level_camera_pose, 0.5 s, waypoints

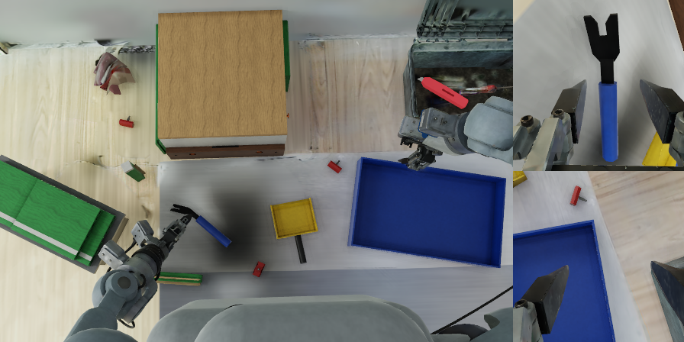R 330 1115 261, -23 96 12, 27 -6 96, 71. L -178 1280 103, 35 76 55, 52 -65 56, 46. Camera 1330, 0 98 18, 100 0 0
R583779315477596512527494596071 L455820276535576555552435556046

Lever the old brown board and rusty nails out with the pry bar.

R566783306469595505514499599085 L453818281517587547561453565053
